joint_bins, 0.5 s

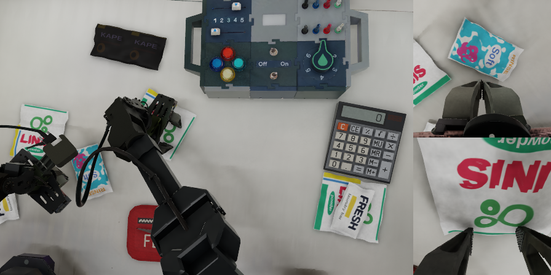R joints 41 55 -24 -10 75 -21, 377 4 21, -11 -28 -95, 92 -39 1, 44. L joints -9 7 49 -3 33 37, 264 246 74, 1 -3 -100, -70 -71 1, 0. Camera 297 -187 860, 9 13 -99, 4 -99 -13

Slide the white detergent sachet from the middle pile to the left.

132 148 80 138 133 127 171 128 128 128 128 128 128 0
